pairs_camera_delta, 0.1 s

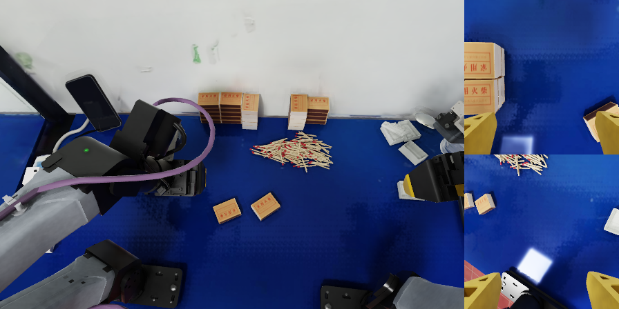R 310 49 473, -41 27 87, 91 0 42, 64. L -110 44 582, 18 10 98, 98 0 -18, 75. Camera 619, -7 -46 -89

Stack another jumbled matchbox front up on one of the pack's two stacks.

R: position x=-2 y=-1 z=-1 rotation rx=+0.3 ry=+0.0 rz=+0.8 grip=+1 | L: position x=+67 y=+20 z=-13 rotation rx=-7.8 ry=-3.3 rz=-14.5 grip=-1
